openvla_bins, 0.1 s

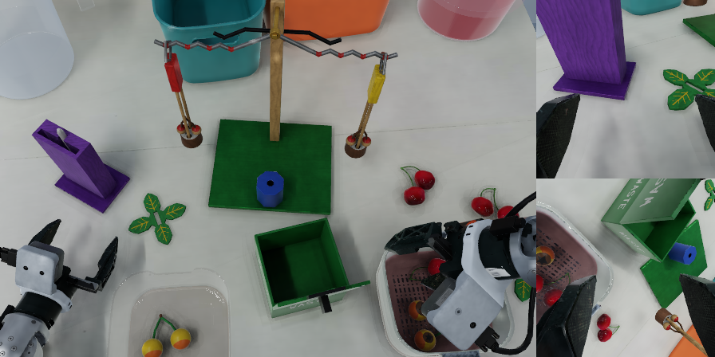R 158 94 518, -49 25 84, -72 -65 -22, 59. L -257 80 662, 25 -73 63, 96 28 -5, 82. Camera 682, 0 -45 -89

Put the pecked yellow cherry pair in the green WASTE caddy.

132 132 132 122 141 131 157 128 128 128 128 128 128 255
